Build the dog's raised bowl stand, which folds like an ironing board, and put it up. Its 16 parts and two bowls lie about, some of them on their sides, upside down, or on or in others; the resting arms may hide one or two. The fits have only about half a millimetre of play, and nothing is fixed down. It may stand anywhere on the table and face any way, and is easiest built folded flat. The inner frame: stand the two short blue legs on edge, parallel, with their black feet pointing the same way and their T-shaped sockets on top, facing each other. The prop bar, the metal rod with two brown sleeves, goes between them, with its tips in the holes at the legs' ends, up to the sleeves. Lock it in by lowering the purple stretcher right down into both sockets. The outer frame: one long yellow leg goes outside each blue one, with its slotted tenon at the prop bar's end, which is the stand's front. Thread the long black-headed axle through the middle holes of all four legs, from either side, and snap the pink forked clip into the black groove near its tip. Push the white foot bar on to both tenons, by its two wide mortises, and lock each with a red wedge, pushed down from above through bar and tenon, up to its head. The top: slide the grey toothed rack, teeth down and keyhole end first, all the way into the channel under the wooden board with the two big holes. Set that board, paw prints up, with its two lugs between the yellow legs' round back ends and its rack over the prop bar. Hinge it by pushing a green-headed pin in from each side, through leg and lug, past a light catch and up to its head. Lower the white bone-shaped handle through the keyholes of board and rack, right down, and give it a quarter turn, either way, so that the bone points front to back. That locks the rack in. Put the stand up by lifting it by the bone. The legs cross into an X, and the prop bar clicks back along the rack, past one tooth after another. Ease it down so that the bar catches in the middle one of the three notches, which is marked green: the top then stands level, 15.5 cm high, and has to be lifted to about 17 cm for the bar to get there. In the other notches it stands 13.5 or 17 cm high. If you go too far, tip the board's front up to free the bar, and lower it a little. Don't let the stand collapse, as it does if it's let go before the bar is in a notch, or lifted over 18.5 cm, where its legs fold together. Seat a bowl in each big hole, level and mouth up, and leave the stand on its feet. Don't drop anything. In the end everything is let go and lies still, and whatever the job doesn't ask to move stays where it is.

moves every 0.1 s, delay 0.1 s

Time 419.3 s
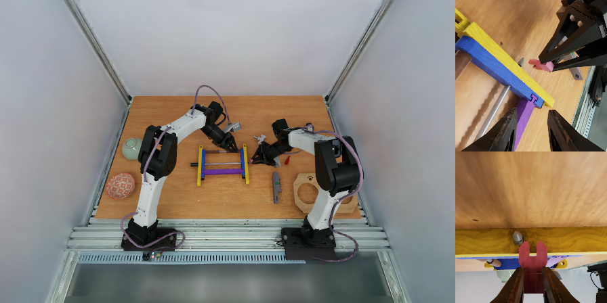C559 R528707354433574494504496400015 L511696362568566468542429444026

R490487512502501507490
R490487511502500507490
R490487510502500507490
R491487510502500507490
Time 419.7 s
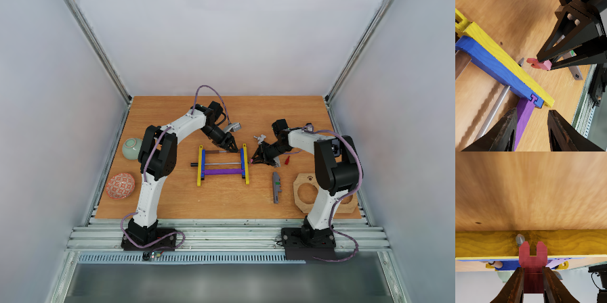C559 R528707355433574495504497400015 L511696362568566468542429444026

R492489508501500506490
R494493505500501505490
R497497502
hold
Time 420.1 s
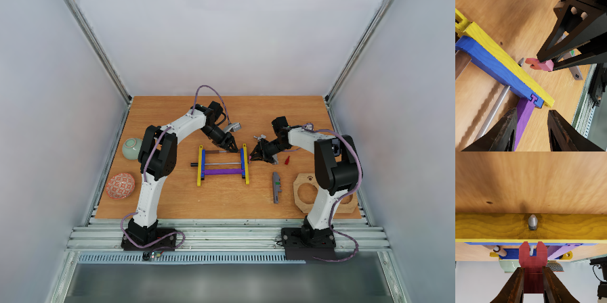C559 R526704357428570496504499400015 L511696362568566468542429444026

hold
R501502499
R501502499
R501502499
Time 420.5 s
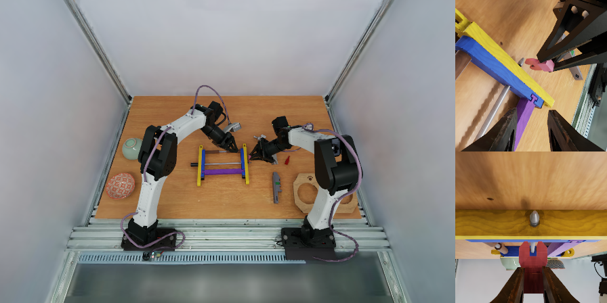C559 R526703358428569497504499400015 L511696362568566468542429444026

R501502499
R501502499
R501502499
R501501499
R501501499
R501501499
R501501499
R501501499
hold
R501501498
hold
R498503497
R497504496500499499490
R497504496
R497503497
R498503498
R498503498
R498503498
R498503498
R498503498
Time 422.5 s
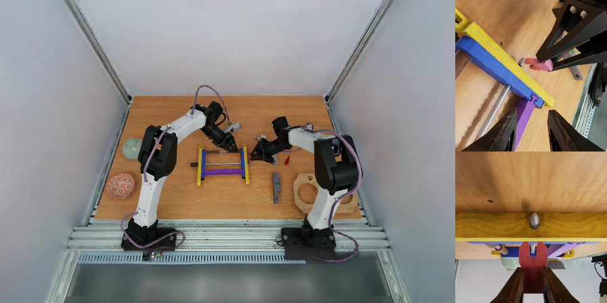C559 R526704358428569497503499400015 L511696362568566468542429444026

R498502498
R498501498
R499501498
hold
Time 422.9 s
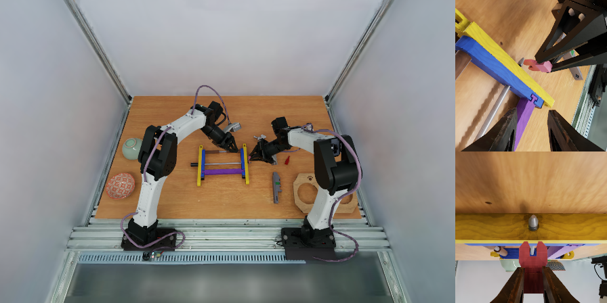C559 R525704357428570496504499400015 L511696362568566468542429444026

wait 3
R500501501
R500502501
R500503501
R500504500
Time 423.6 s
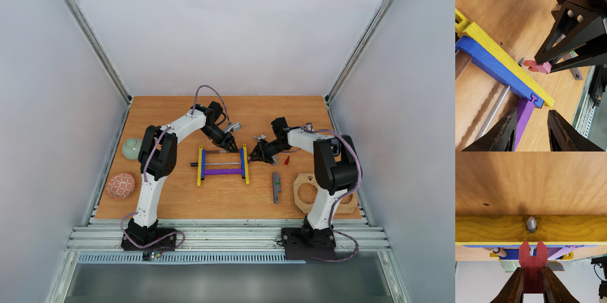C559 R525705357429570496504499400015 L511696362568566468542429444026

R500505500
R500505500
R499505501
R499505501
